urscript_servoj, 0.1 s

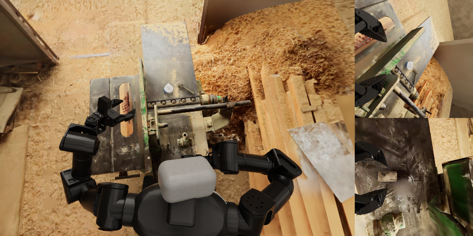R joints -48 -46 61 -151 -66 85 1, 202 -28 38, 0 44 -90, 100 2 1, 51. L joints -7 39 27 -142 36 89 -31, 463 292 201, 71 -41 -57, -50 -86 0, 77. Camera 64 24 1174, 34 2 -94, 8 -100 1
servoj([-0.8383, -0.8031, 1.0643, -2.6343, -1.1530, 1.4891, 0.0142]) # right
rq_move(114) # right
servoj([-0.1204, 0.6775, 0.4689, -2.4728, 0.6351, 1.5594, -0.5488]) # left
rq_move(42) # left

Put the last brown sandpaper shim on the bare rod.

servoj([-0.8574, -0.7922, 1.1679, -2.5928, -1.1160, 1.4285, -0.0109]) # right
rq_move(111) # right
rq_move(41) # left
